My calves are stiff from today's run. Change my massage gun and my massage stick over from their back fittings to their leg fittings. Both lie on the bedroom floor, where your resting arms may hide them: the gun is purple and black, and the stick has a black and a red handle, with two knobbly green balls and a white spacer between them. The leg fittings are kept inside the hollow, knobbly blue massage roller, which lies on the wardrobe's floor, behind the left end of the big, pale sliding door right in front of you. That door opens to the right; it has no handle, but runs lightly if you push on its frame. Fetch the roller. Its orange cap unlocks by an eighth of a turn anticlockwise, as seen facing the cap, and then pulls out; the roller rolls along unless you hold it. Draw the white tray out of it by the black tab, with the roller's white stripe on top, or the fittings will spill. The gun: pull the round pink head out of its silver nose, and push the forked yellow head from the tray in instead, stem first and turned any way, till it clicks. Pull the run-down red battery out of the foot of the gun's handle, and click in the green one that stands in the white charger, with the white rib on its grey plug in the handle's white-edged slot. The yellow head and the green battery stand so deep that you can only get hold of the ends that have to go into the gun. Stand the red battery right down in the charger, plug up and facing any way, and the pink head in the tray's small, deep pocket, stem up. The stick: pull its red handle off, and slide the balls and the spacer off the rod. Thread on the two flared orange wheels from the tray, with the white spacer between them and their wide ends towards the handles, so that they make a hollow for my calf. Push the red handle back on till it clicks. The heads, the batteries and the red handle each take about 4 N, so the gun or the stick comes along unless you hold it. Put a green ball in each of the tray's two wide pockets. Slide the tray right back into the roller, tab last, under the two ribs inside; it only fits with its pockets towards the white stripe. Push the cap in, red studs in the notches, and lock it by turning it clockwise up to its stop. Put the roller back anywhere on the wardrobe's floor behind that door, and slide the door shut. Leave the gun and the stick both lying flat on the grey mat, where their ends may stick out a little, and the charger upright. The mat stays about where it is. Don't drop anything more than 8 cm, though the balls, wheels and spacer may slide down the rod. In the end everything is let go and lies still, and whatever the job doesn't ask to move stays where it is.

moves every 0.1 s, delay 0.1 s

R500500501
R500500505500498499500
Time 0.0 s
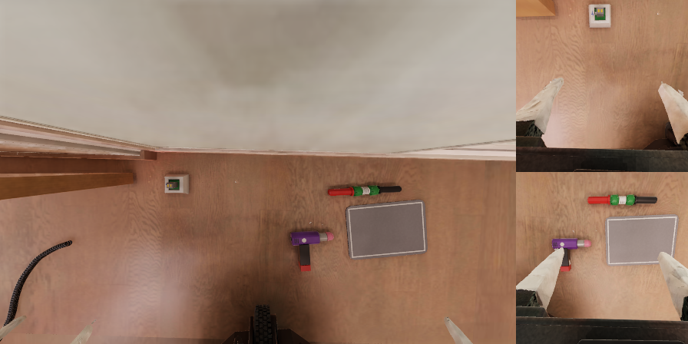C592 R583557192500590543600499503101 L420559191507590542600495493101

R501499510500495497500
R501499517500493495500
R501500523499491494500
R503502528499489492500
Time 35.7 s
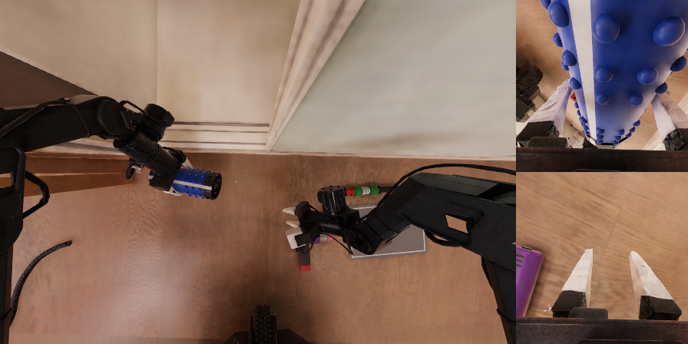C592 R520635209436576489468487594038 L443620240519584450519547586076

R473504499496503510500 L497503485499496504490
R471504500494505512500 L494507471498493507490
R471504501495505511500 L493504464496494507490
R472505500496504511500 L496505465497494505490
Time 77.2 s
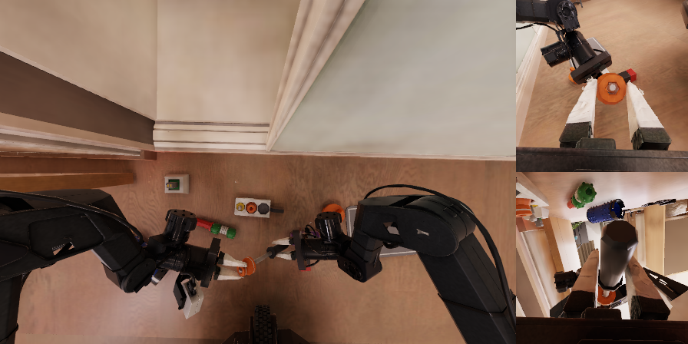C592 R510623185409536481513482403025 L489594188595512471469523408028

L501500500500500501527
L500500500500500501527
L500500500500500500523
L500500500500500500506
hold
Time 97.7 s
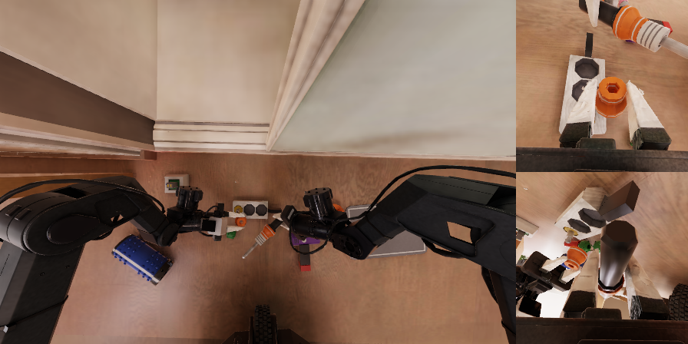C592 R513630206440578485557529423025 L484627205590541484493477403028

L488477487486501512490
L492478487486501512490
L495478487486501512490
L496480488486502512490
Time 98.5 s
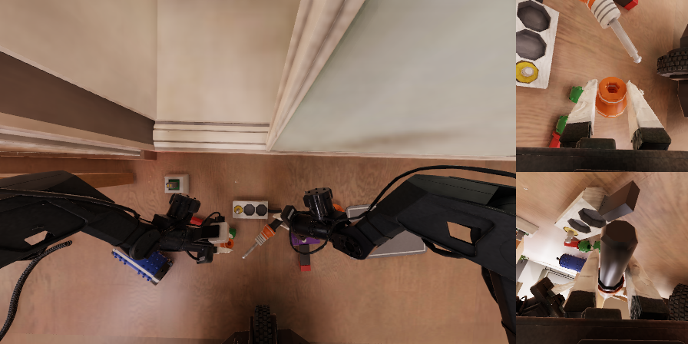C592 R513630206440578485557529423025 L477617192567561458506439421028

L501489493487502513490
L502492494488502513490
L503493494488501513490
L503496492488501513490
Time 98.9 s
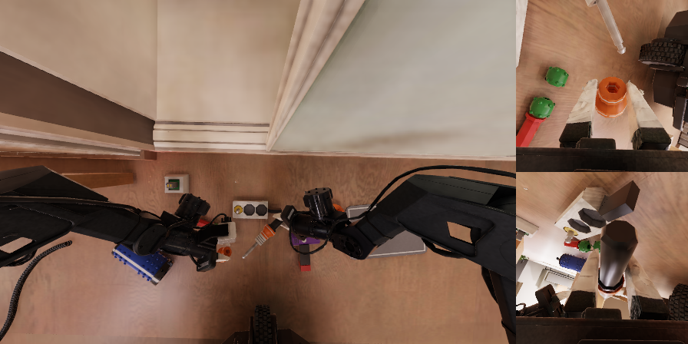C592 R513630206440578485557529423025 L475614187553564444518428433028

L503497490487501513490
L503500489487501513490
L503502486486502513490
L503504484486501514490
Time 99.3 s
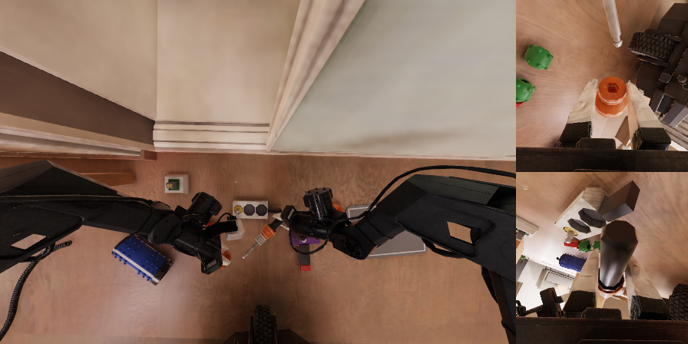C592 R513630206440578485557529423025 L475613184540563433532422446028

L504505482486501514490
L505505481486501513490
L506505481486501512490
L508506486489501509490
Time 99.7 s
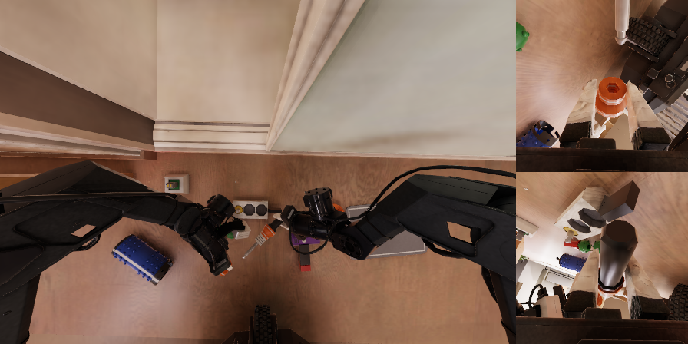C592 R513630206440578485557529423025 L476614178527556422548421461028

L510506490492501506490
L511505497495501503490
L510503501
L509502503
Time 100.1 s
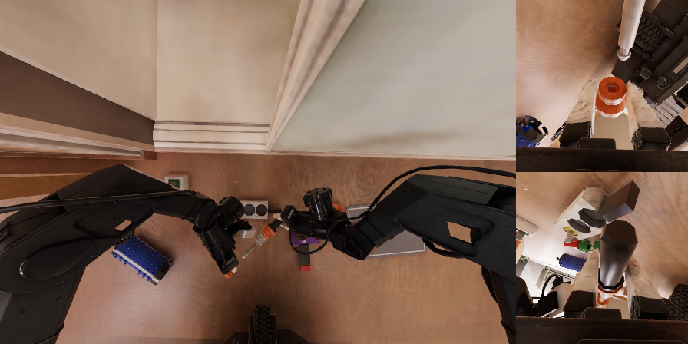C592 R513630206440578485557529423025 L478616176522550416553422467028

L508501503
L508501503
L507502504
L507502504
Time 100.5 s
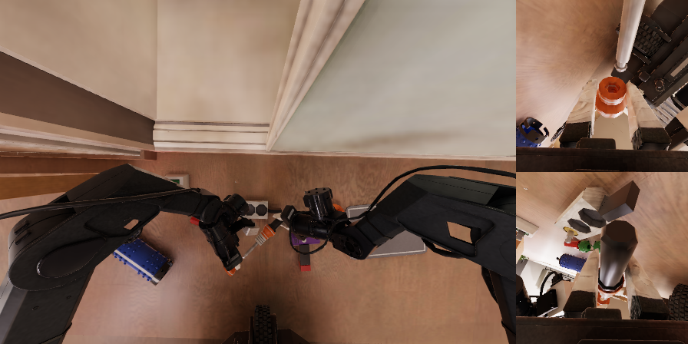C592 R513630206440578485557529423025 L480617177522550416553422468028

L506501502
L504500501
L503499500
L502499500
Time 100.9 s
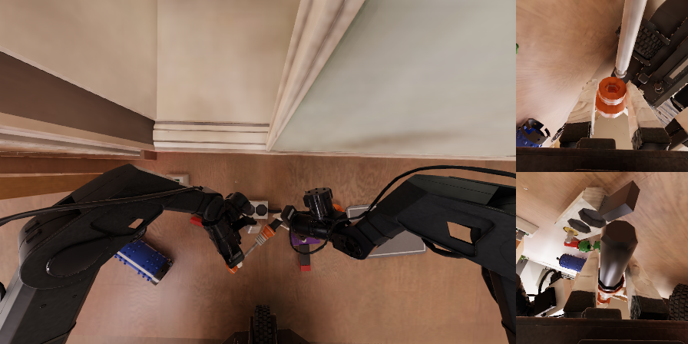C592 R513630206440578485557529423025 L482617178522550416553422468028

L502499500
L502499500
L502499500
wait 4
L504501502500499500490
L507501503500498501490
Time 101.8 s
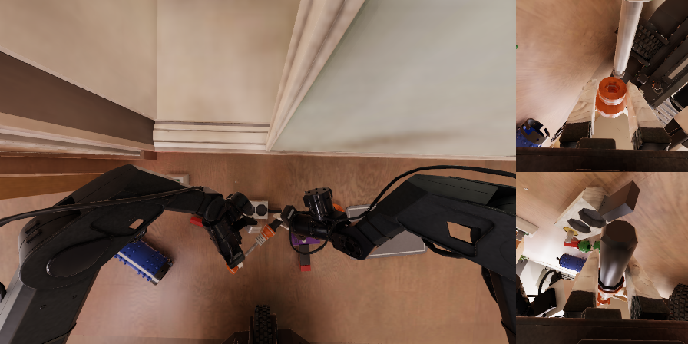C592 R513630206440578485557529423025 L482617178522549416553422468028

L510501505
L510501505
L511504508
L512505509
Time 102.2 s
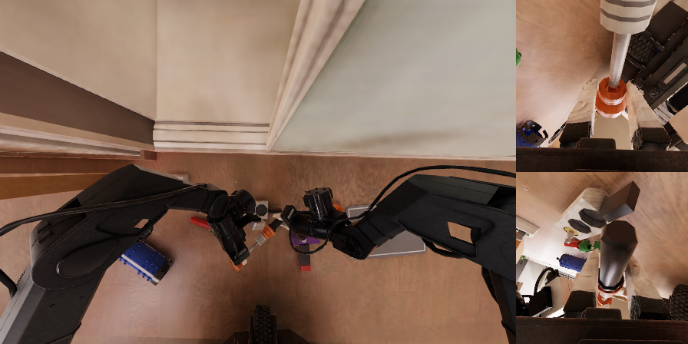C592 R513630206440578485557529423025 L485617180523550416555422469028

L514506511
L513505510
L511504508
L506503504
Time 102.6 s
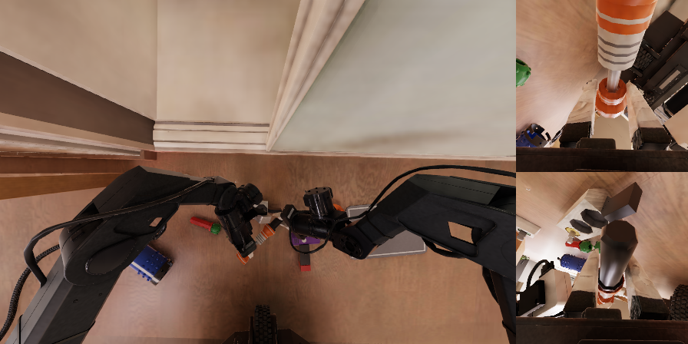C592 R513630207439578485557530423025 L490619184523550417554422469028

L505503503
L504502503
L505502503
L505502503
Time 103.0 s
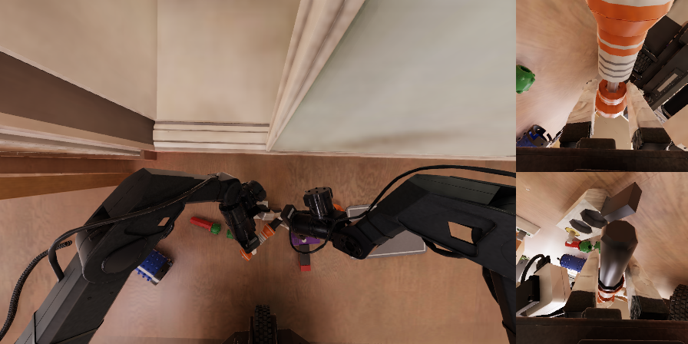C592 R513630207439578485557530423025 L492620186523550417554422469028

L505502503
L505502503
L503502502
hold
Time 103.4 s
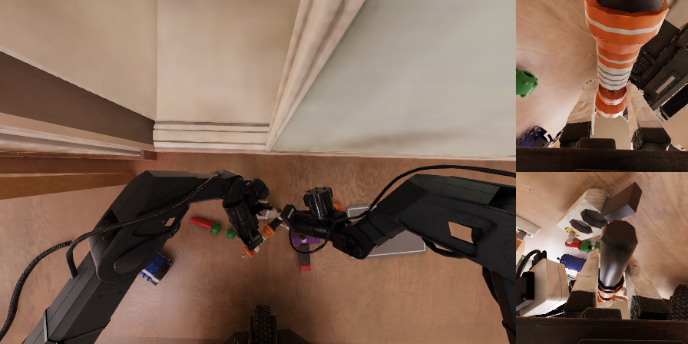C592 R513630207439578485557530423025 L494620188524550417554422469028

hold
hold
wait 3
L500500500500500500527
L500500500500500500527
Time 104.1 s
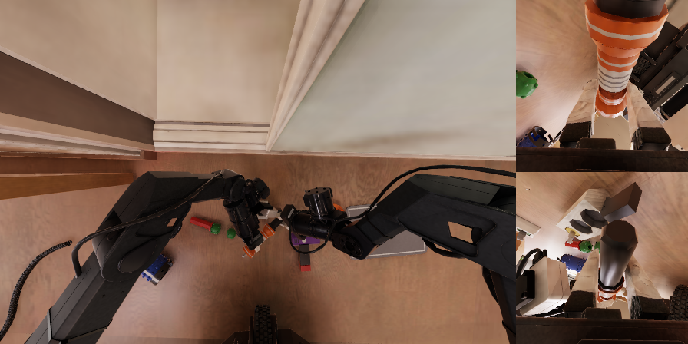C592 R513630207439578485557530423025 L494621188523550416554422469029

L500500500500500500523
L500500500500500500506
hold
hold
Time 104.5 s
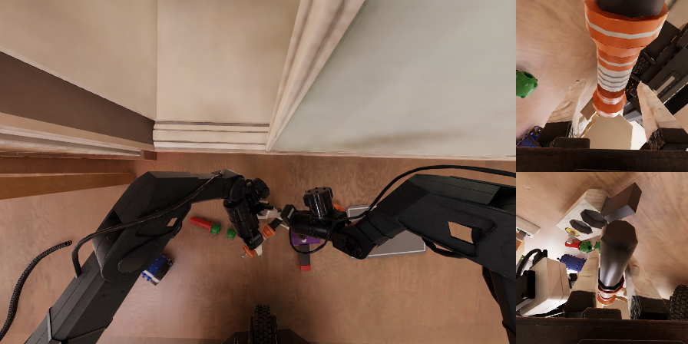C592 R513630207440578485557530423025 L494621188523550416554422469053

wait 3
L495494513501500499500
L489488525502500498500
L490489526
L485493529507500496494
L480496526509502493494
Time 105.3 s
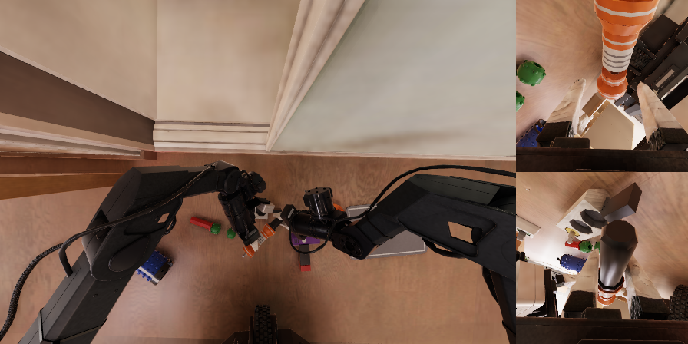C592 R513630207440578485557530423025 L491618193523550417552421467052

L472501521512504491500
L469506517514504489500
L468507511514504488500
L467507509514504487500
